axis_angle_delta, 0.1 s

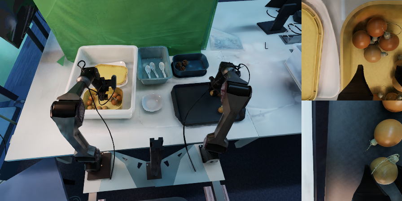R 347 -414 43, -5 0 -100, -98 -21 5, 36. L 355 245 89, 8 -10 -99, -100 -2 -8, 51. Camera -179 15 893, 51 -3 -86, -7 -100 -1

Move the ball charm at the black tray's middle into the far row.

right position: 0.5 -0.2 0.3; rotation: 0.09 -0.93 -0.35 1.6; gripper: 2.5
left gripper: 5.2
